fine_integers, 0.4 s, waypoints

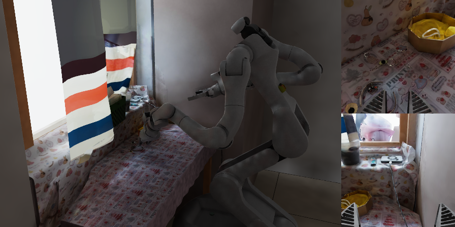R 334 -275 217, 93 -4 -37, -4 -100 1, 119. L 495 78 36, 50 -52 -69, -72 -69 1, 32. Camera -281 1666 847, 34 -87 -34, -93 -36 0
33377,-27542,21702,25733,-450,17437,11891,49488,7841,3612,24282,-10281,10270,3199

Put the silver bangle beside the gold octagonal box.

33377,-27542,21702,25733,-450,17437,11888,50184,7415,2897,24472,-10311,10191,3393
